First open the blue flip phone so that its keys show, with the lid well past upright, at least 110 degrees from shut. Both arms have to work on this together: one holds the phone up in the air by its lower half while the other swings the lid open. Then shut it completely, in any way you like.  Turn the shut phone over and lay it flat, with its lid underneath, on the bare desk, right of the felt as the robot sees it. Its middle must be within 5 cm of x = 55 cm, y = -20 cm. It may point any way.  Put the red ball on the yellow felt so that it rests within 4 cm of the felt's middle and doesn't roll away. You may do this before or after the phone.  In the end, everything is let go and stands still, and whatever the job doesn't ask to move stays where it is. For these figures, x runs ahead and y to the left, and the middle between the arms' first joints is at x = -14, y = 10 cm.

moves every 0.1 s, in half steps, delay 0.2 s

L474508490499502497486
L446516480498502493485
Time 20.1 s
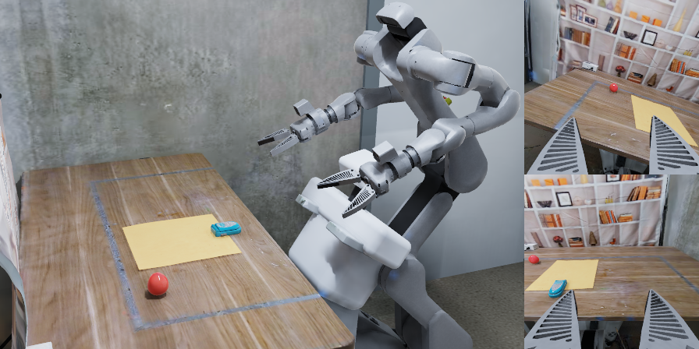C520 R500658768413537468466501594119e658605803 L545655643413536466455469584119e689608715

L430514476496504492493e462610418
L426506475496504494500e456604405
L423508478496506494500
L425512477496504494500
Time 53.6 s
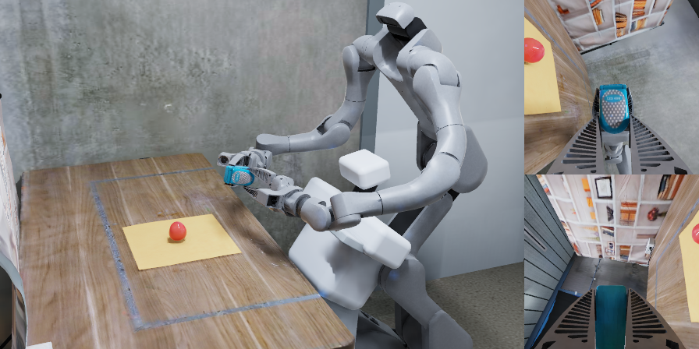C520 R475652689476483404479597488053e568652790 L488655691438497579521403513048e616626626

L491498512
L491498512
L491498512
L493498508
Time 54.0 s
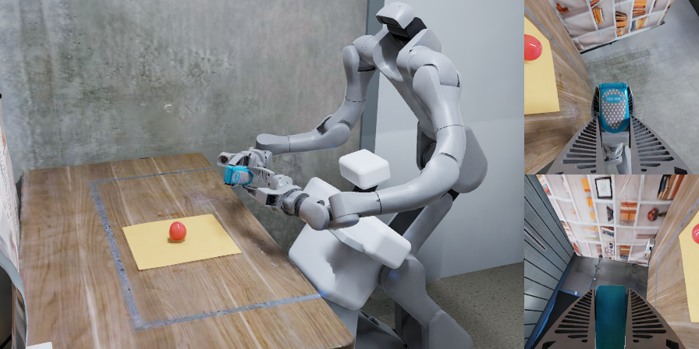C520 R475652689476483404479597488053e568652790 L487655693438497579521403513048e615627626

L494498504
L495498502
L497498501
hold
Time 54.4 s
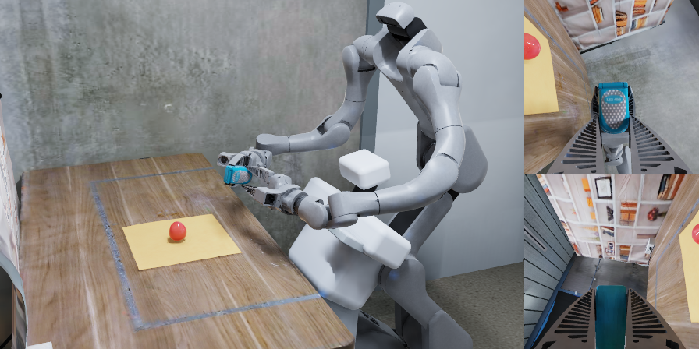C520 R475652689476483404479597488053e568652790 L487655694438497579521403513048e615627627

hold
L498500499500500500533
L498500499500500500533
L500500500500500500520
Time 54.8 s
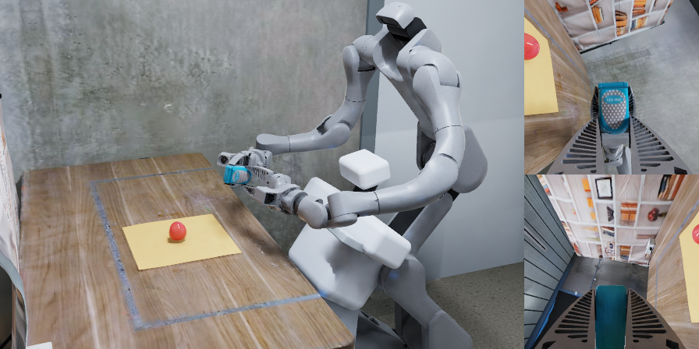C520 R475652689476483404479597488053e568652790 L486655694438497579521403513069e615627627

hold
hold
hold
hold
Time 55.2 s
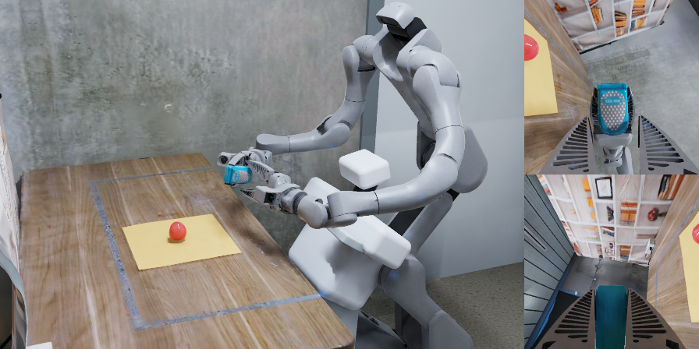C520 R475652689476483404479597488053e567651791 L486655694438497579521403513080e615627626

R480504525506502502490 L512502485
R461506548511502504490 L523504472
R450504560512502507490 L528506464
R467498537509500505490 L520510475
R462506533518502509490 L529510468499498497500
R451518540531504514490 L540508455500494500500
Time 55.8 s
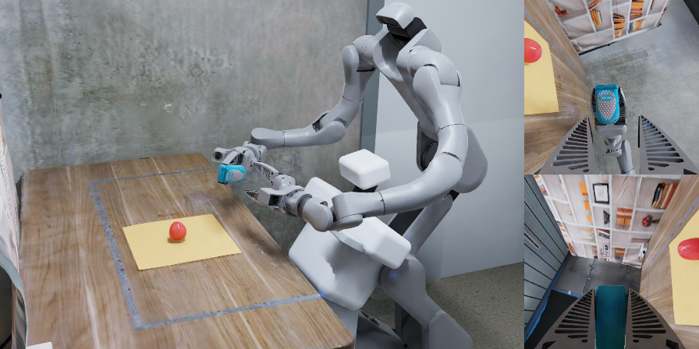C520 R467654699476491403476597497053e562650796 L491655688438496578522403512080e619625625

R461510530521504512490e479488535 L530506471
R464510527521504512490e479486535 L529508472499490497500
R453520534531504516490 L535500462500484500500
R442516541536506518490 L540512468499480497500
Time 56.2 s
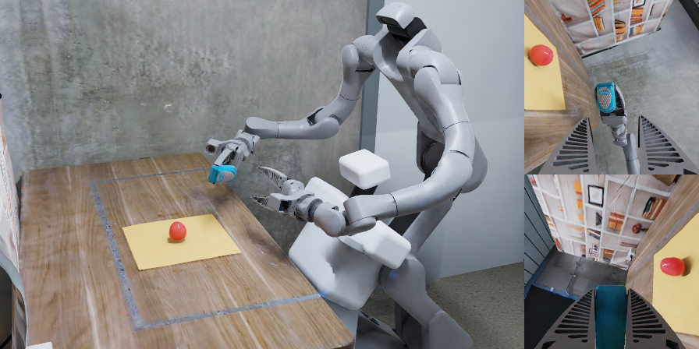C520 R461659704474504403470595512053e558647801 L495654681434495575522403513080e626623624

R442518542538506518490 L534516478500478496500
R444518543536504518490 L529514485501478498500
R444518543536504518490 L528514487501478498500e578514537
R445518539538506518490e467474531 L526510486501476498500e578514542
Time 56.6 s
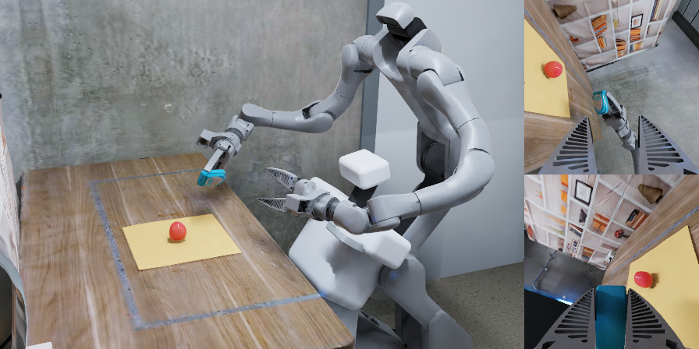C520 R450664712469525408460584537053e552644806 L501655675423496564519403517080e641623627

R448518538536504518490e470474529 L528508489503476497500
R442514542536504518490 L526508488503476499500
R439516544538506518490 L524508487501478498500
R443516539536506518490 L523508485501478498500
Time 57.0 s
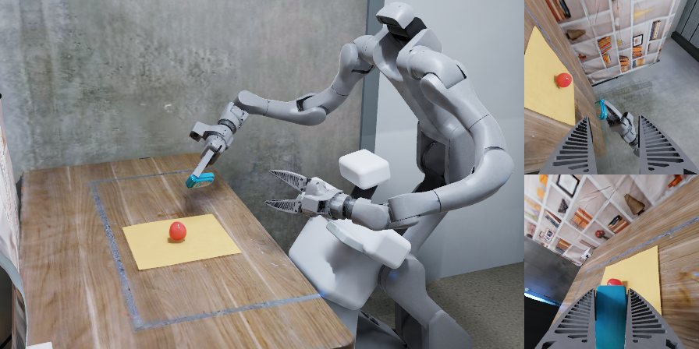C520 R439669721462545419453566558053e546640810 L505655671413496550516403519080e655625635

R445518539536504518490 L523506483501476498500
R445516539536504518490e470474512 L516506491501486498500
R442514541536504518490e470474512 L509506499
R437510543535506519490
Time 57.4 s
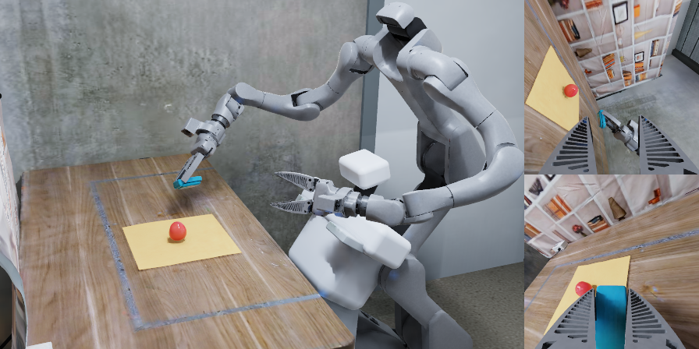C520 R429676729454560435449543575053e540636811 L508656668407496538512403521080e664625641

R437510543535506519490
R441516538534504517490
R444518535532504516490
R461508524521504512490
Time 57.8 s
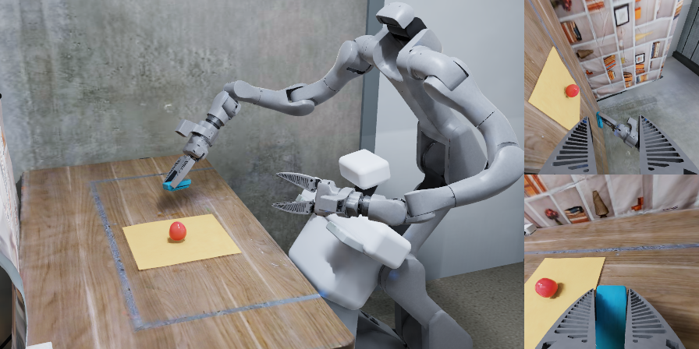C520 R419681738445569453448516584053e536633811 L509656668407496537512403521080e666625642

R477514511511502506490
R485528505505502504490
R489530502
R494526500501500503490e502500505
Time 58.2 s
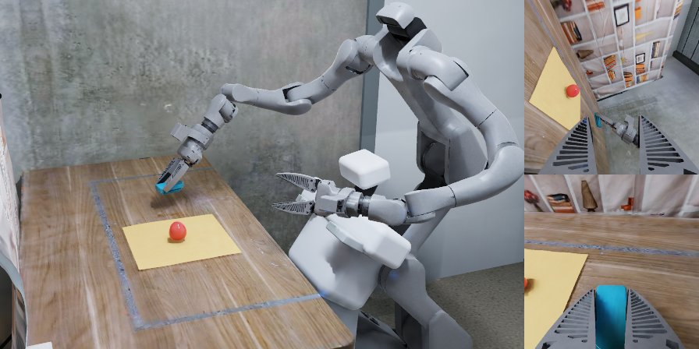C520 R413685742440571462450504586053e534632809 L509656668407497537512403521080e666625642

R497524501
R494514504504500501490
R494510500
R494506500
